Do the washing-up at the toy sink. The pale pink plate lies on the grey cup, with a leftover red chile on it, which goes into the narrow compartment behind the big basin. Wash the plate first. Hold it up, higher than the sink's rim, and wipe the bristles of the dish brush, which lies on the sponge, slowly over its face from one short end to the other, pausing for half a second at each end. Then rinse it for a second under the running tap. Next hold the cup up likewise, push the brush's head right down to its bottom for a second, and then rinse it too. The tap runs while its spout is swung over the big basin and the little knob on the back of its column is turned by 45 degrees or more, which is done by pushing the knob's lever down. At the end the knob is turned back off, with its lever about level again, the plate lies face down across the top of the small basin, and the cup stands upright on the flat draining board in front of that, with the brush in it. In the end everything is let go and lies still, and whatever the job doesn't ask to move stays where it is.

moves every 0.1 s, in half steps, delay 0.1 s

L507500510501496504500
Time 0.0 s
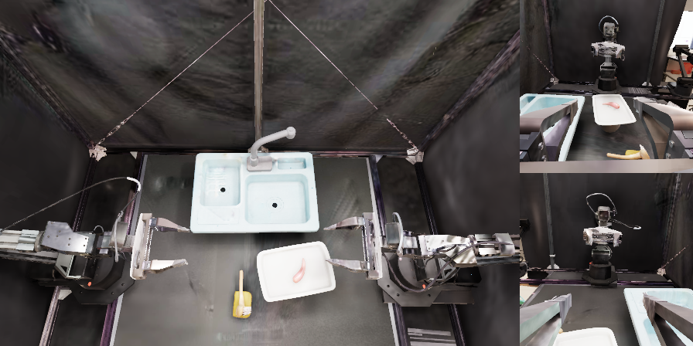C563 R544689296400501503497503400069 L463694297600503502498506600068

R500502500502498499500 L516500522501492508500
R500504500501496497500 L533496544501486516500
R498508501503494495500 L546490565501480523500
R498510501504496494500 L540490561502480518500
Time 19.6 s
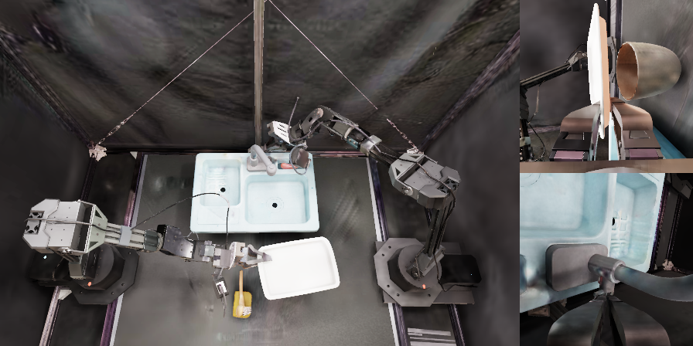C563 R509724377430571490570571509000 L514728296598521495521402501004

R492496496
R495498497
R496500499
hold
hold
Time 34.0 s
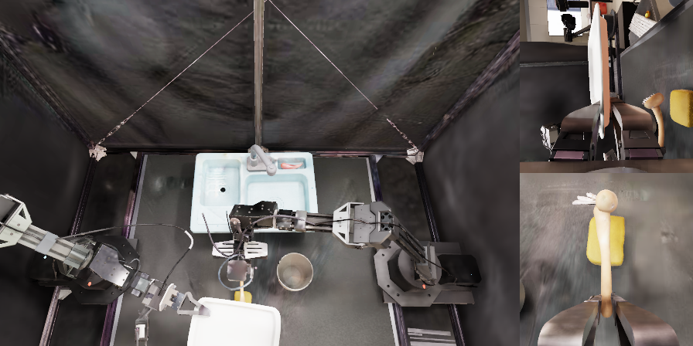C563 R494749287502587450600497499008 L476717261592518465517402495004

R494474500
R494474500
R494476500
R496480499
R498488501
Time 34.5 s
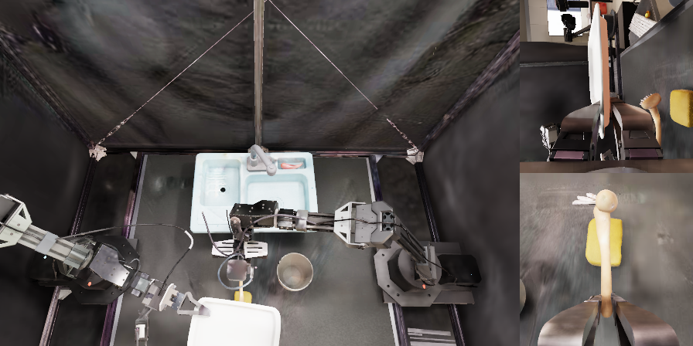C563 R494746287500587451600499499008 L476717261592518465517402495004

R498494501
hold
hold
hold
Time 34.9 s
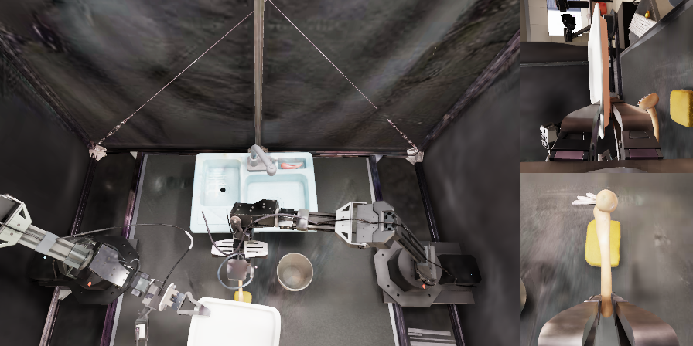C563 R493745287500587451600500499008 L476717261592518465517402495004

hold
R501486510497502505494
R504472520495502512494
R508446539491504526494
R511430555490506535494
R509422560490508541494
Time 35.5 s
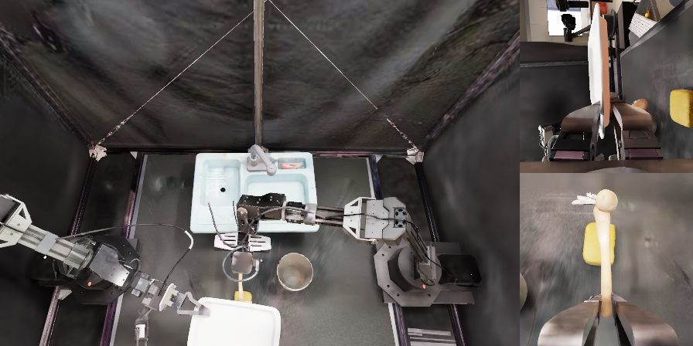C563 R494738290490585448599511497008 L476717261592518465517402495004

R507422554491508543494
R505430542494508542494
R501434537496506541494
R497438530499506542494
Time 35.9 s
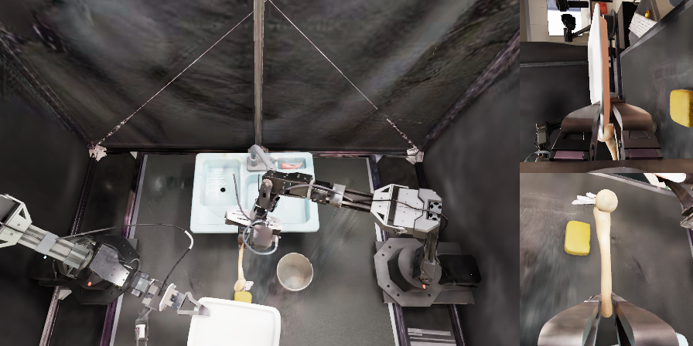C563 R494723300465576445592538492008 L476717261592518465517402495004

R491440526501504542494
R488444523503506541494
R485446518505504542494
R480448511507504542494
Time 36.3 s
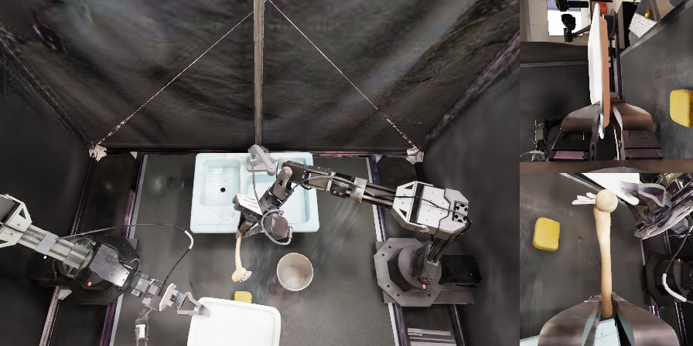C563 R493710305444564448578563493008 L476717261592518465517402495004

R478452505508502539494
R472456496508502539494
R467460489510502539494
R462466474512500538494
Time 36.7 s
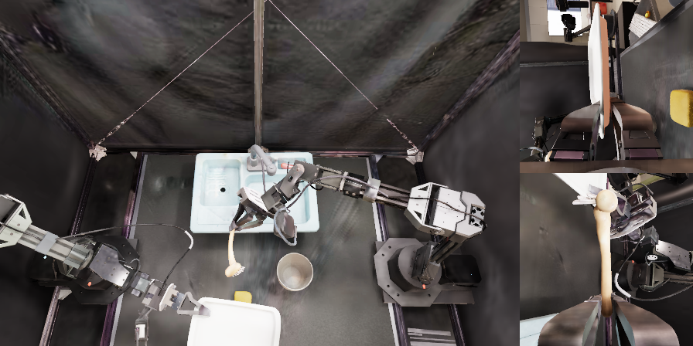C563 R488698306427549452557582498008 L476717261592518465517402495004

R457468459514498537494
R455478443513498534494
R453484433512498532494
R463498445509498522494
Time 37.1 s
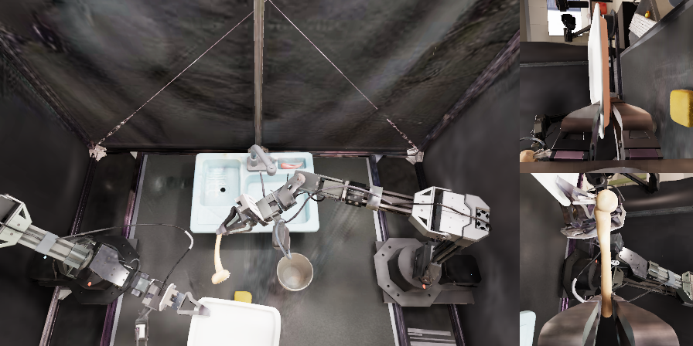C563 R481690300417534456534594509008 L476717261592518465517402495004

R468508441507498517494
R468520433508498512494
R464528421510496512494
R474538437508496504494
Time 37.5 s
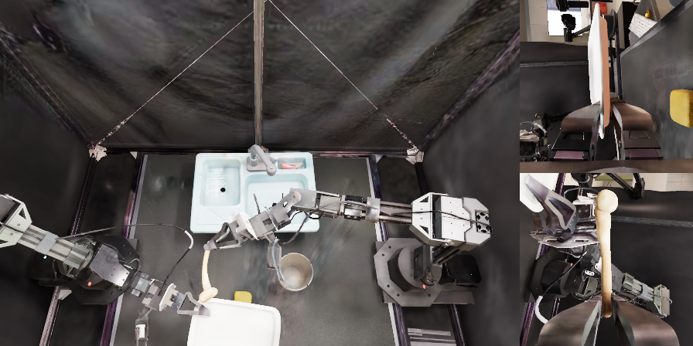C563 R476686289413524457518597517008 L476717261592518465517402495004

R479552440506496500494
R481558441508498499494
R484560438508498498494
R487560439505496496494
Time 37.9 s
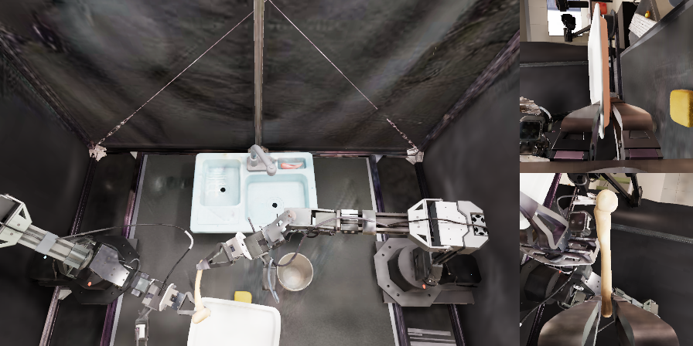C563 R473687279412521457511597523008 L476717261592518465517402495004

R492552463503498495494
R493558479502498493494
R495564485501500491494
R496566482501498491494
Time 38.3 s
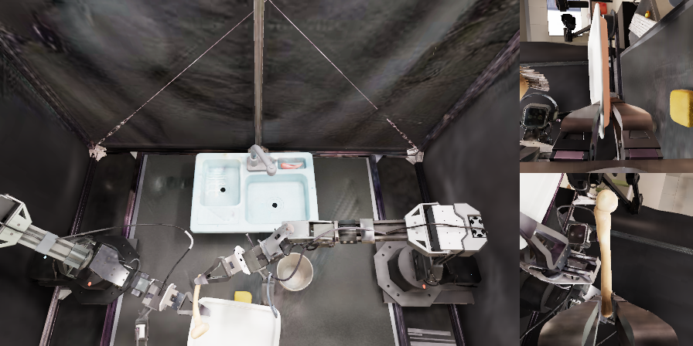C563 R472690273412520456509596526008 L476717261592518465517402495004

R496562480499498492494
R496560482499498492494
R495556485499498492494
R496556489501498491494
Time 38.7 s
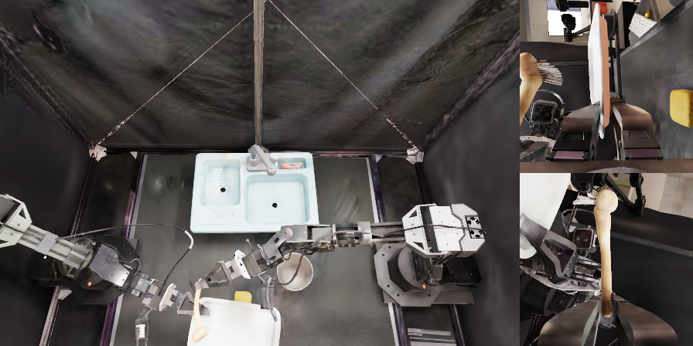C563 R472693271412520456509596526008 L476717261592518465517402495004

R497558490501500491494
R498556492499498492494
R497552490499498490494
R497548490499498490494
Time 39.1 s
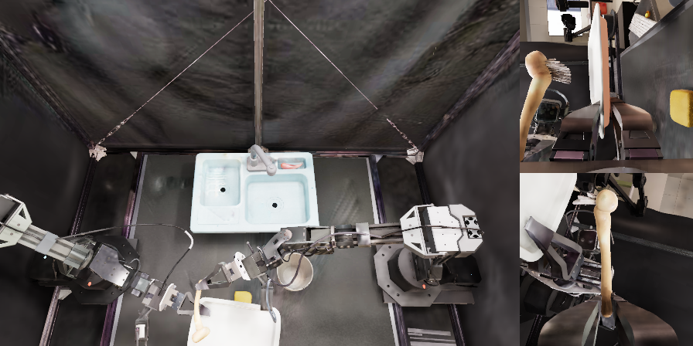C563 R472696271412520456509596527008 L476717261592518465517402495004

R498544494499500492494
R498544492499498492494
R498542492499498492494
R498542492499498492494
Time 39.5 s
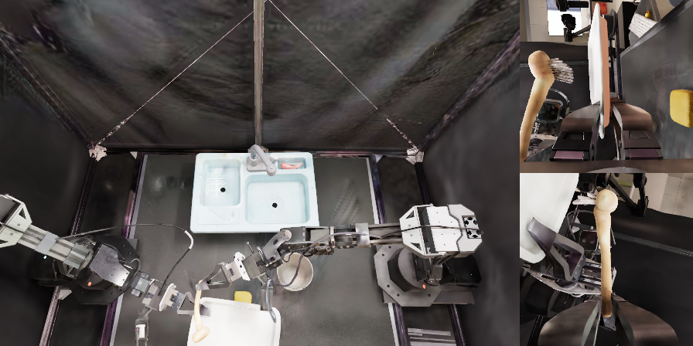C563 R472697271412521456509596526008 L476717261592518465517402495004

R498532494500500494494
R500518494
R499508498
hold
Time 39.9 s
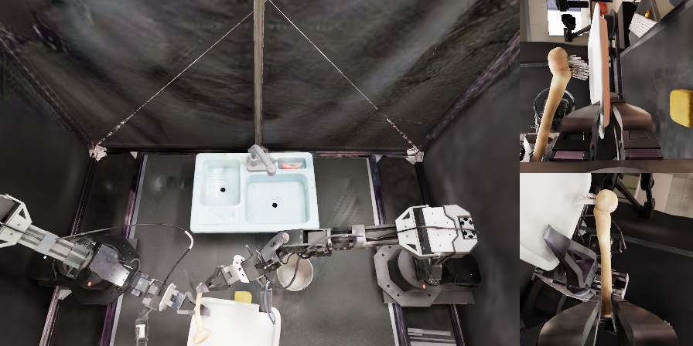C563 R472701270413523456512596527008 L476717261592518465517402495004

R501504502
hold
hold
hold
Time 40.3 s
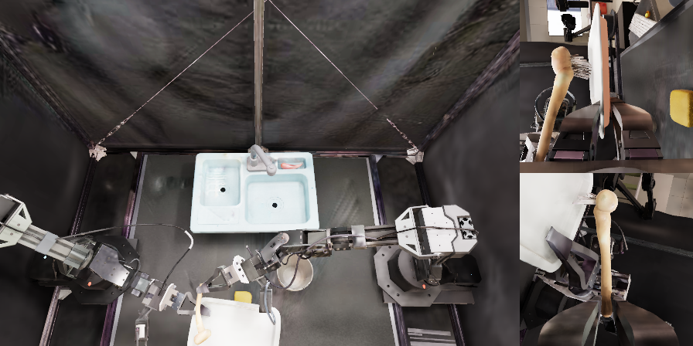C563 R472701270413524456513596526008 L476717261592518465517402495004

hold
R501500502
R501502502
R501508502
R502514499
R502518499
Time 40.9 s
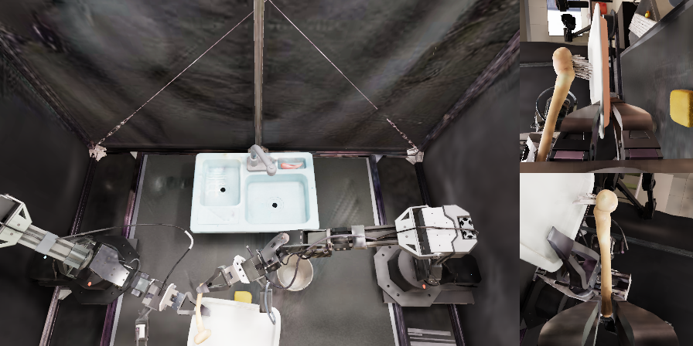C563 R472702270413523456512596527008 L476717261592518465517402495004

R502520499
R503522501
R502522499
R502520499
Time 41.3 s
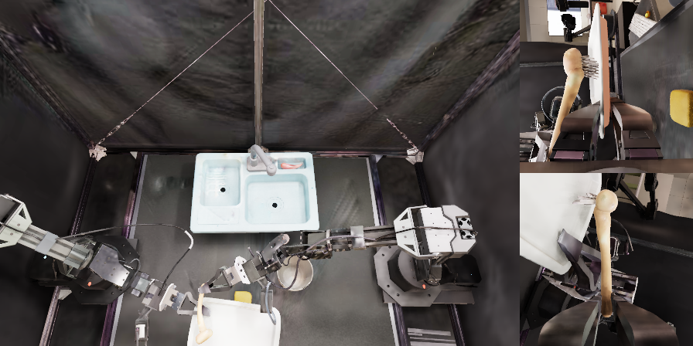C563 R472705270413523456512596527008 L476717261592518465517402495004

R502522499
R501518502
R500500500500500500494
R500500500
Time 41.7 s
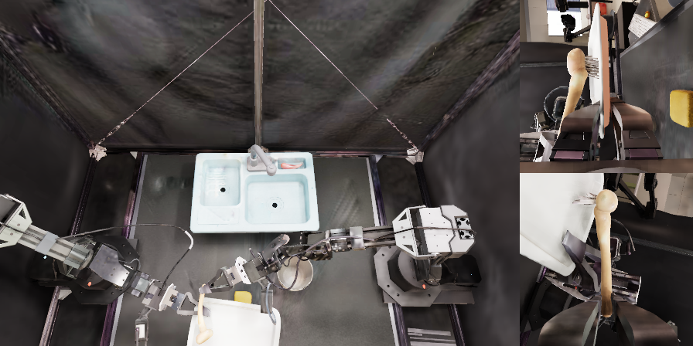C563 R472706270413522456511596525008 L476717260592518465517402495004

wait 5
R500504500
hold
hold
R501504502
hold
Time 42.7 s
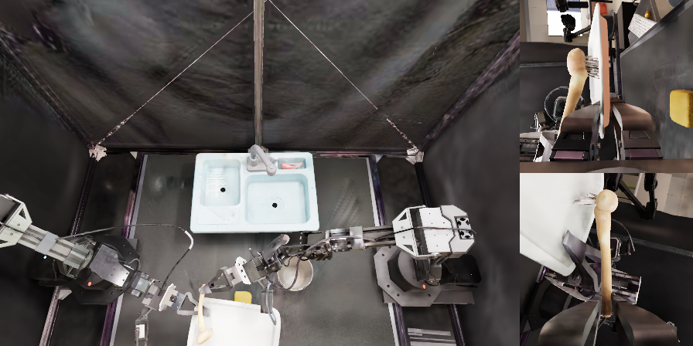C563 R473706270413522456511596526008 L476717260592518465517402495004

R504504501
R508504499
R516502499
R525500498
R530496497
R532496496
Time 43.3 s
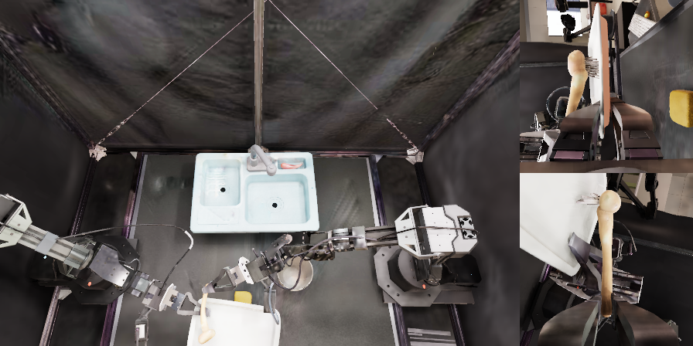C563 R475707271413522456512596525008 L476718260592518465518402495004

R532496494
R531494492
R531496492
R533496492
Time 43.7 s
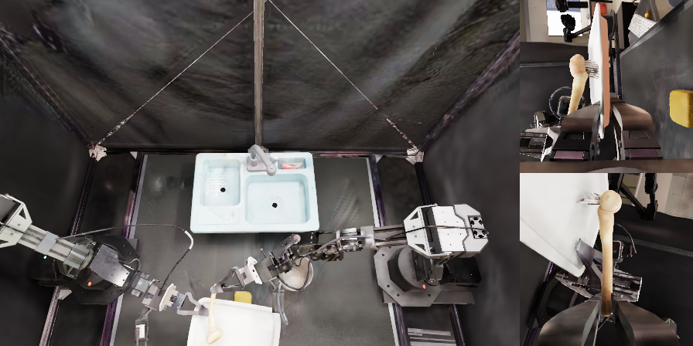C563 R480707271413522457512596526008 L476717260592518465518402495004

R534496489
R532496490
R532496490
R532498488
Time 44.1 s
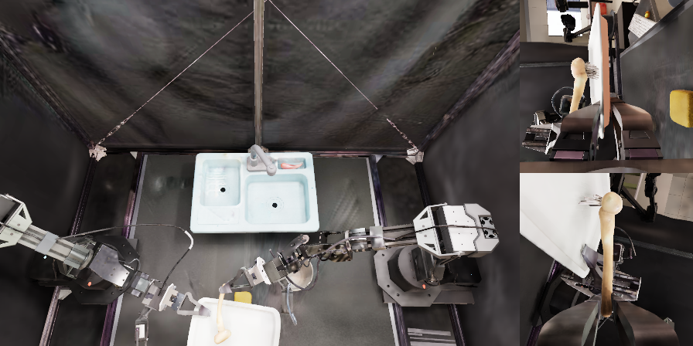C563 R485707270413523457512596526008 L476717260592518465517402495004

R532498490
R532498488
R532498488
R532498488
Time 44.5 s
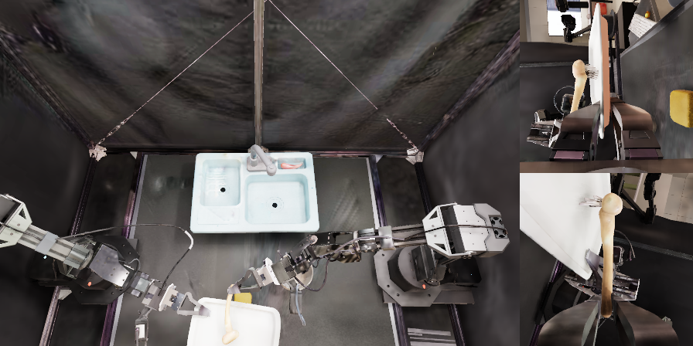C563 R490707270413522457512596526008 L476717260592518465517402495004

R532498488
R532498488
R532498490
R532500490
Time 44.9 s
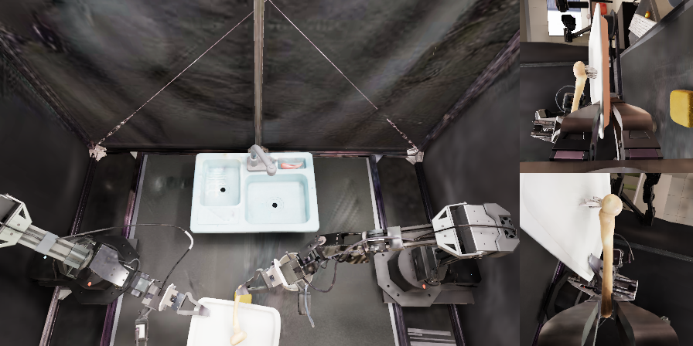C563 R494707270413522457512596526008 L476717260592518465517402495004

R532502490
R532500490
R530502490
R530502490
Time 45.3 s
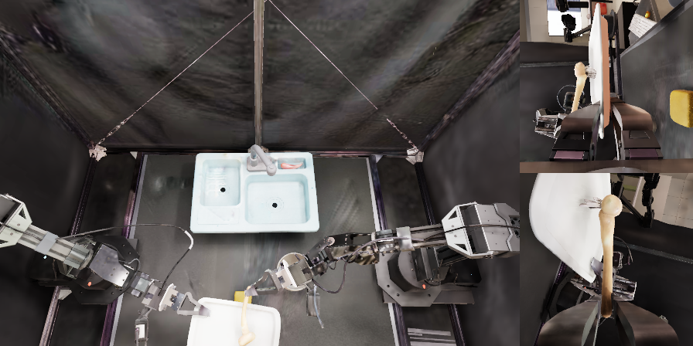C563 R500707269413522457511596526008 L476717260592518465517402495004

R530502488
R527502491
R522500491
R520500491
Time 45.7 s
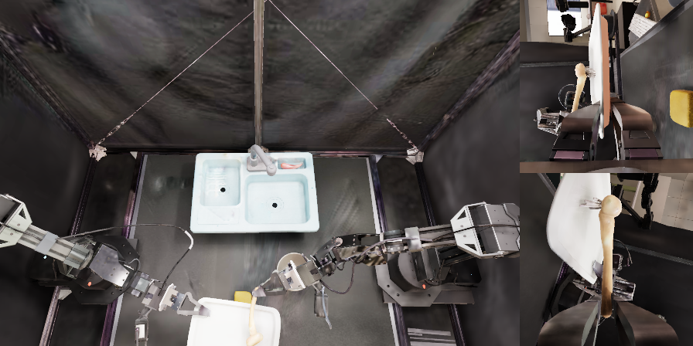C563 R504707269413522457511596526008 L476717260592518465517402495004

R520502491
R516502491
R512502492
R508504493
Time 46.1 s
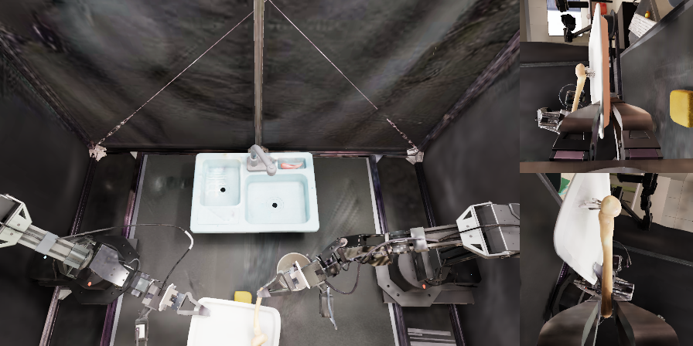C563 R507706268413522457511596526008 L476717260592518465517402495004

R504506494
R504508492
R504510494
R504510492
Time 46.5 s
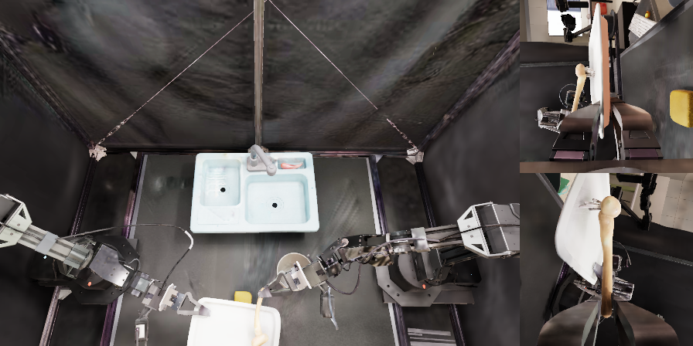C563 R507707268412522457511596526008 L476717260592518465517402495004

R502508493
R502508493
R502510493
R502510493
R503508495
R503506495
R501506496
